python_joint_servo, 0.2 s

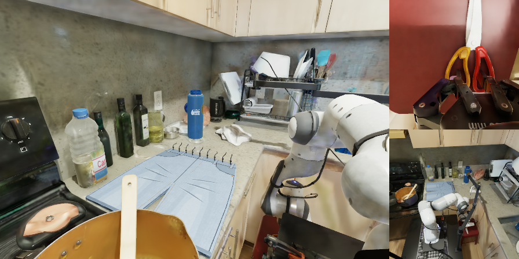R joints -68 79 1 -101 14 177 -87, 167 -448 -420, 0 5 -100, -7 100 5, 38. Camera 201 372 432, 47 -81 -34, -86 -51 1
arm.servo_j([-1.193, 1.374, 0.009, -1.758, 0.244, 3.090, -1.519])
arm.gripper.move(0.038)

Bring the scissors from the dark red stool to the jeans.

arm.servo_j([-1.188, 1.373, 0.009, -1.757, 0.244, 3.088, -1.518])
